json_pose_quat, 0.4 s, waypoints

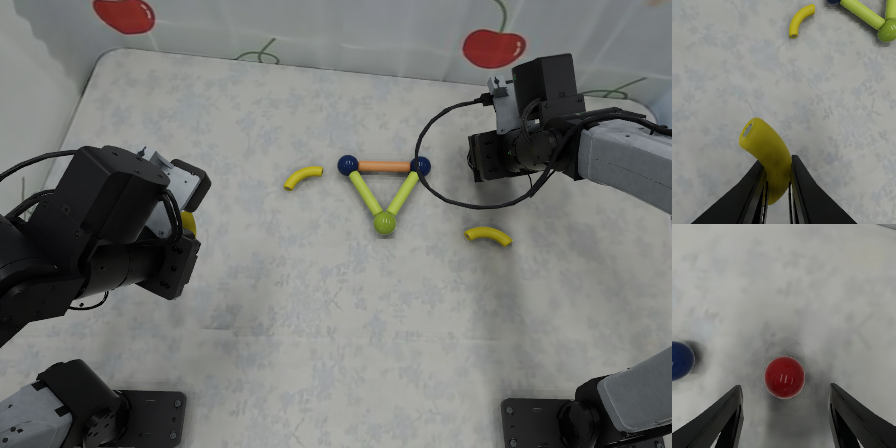R 387 -224 59, 46 10 -88, 22 -98 0, 60. L 189 190 172, 45 -19 -88, -40 -92 -1, 17. Camera -11 2 696, 40 2 -92, 2 -100 -1
{"right": {"position": [0.387, -0.224, 0.059], "rotation": [0.027, -0.964, -0.105, -0.242], "gripper": 0.060}, "left": {"position": [0.189, 0.190, 0.172], "rotation": [0.048, 0.948, -0.199, 0.245], "gripper": 0.017}}

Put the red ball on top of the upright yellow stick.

{"right": {"position": [0.394, -0.222, 0.022], "rotation": [0.030, -0.962, -0.105, -0.249]}, "left": {"rotation": [0.048, 0.948, -0.198, 0.245], "gripper": 0.000}}
